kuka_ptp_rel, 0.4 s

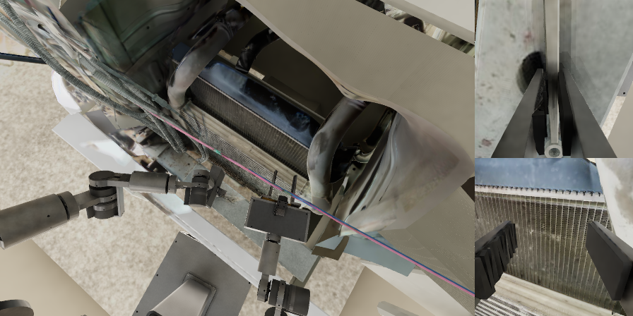R joints 106 -101 -101 -106 -30 40 11, 536 -122 438, 98 21 -4, 21 -98 0, 51. L joints 44 89 -21 -53 -43 77 19, 456 96 22, 1 -12 -99, -100 -8 0, 7. Camera 322 -74 1118, 29 14 -95, 45 -89 0

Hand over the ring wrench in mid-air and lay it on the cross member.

R: GRIP(49.2)
L: PTP_REL {A1 0.10, A2 0.12, A3 0.11, A4 0.47, A5 0.00, A6 -0.40, A7 0.16}
L: GRIP(0.0)
